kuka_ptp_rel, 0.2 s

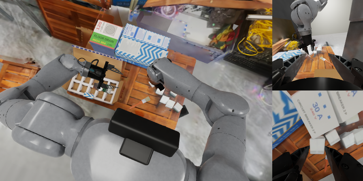R joints -35 -76 -10 -75 156 -14 -64, 336 13 80, 0 0 -100, -58 -82 0, 41. L joints 105 -37 -71 -81 -30 -38 -65, 248 180 193, 14 -95 -28, -99 -10 -13, 70. Camera 71 18 1021, 19 7 -98, 38 -92 1

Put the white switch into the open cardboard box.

R: PTP_REL {A1 0.09, A2 0.17, A3 0.01, A4 -0.32, A5 0.02, A6 -0.09, A7 -0.09}
R: GRIP(0.0)
L: PTP_REL {A1 0.28, A2 0.23, A3 -0.07, A4 -0.73, A5 0.07, A6 0.35, A7 0.47}
L: GRIP(70.2)
